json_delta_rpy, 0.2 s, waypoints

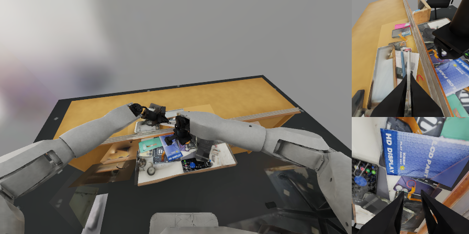R 516 24 54, -2 2 -100, 86 51 -1, 37. L 633 114 109, 12 -78 -61, -98 -2 -18, 7. Base. Camera 160 59 727, 63 0 -77, 0 -100 0

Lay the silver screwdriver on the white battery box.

{"right": {"position": {"x": -0.1, "y": -0.2, "z": -0.2}, "grip": 0.42}, "left": {"position": {"x": -1.4, "y": 0.2, "z": -6.0}, "rotation": {"roll": 0.1, "pitch": 0.1, "yaw": 0.0}, "grip": 0.00}}
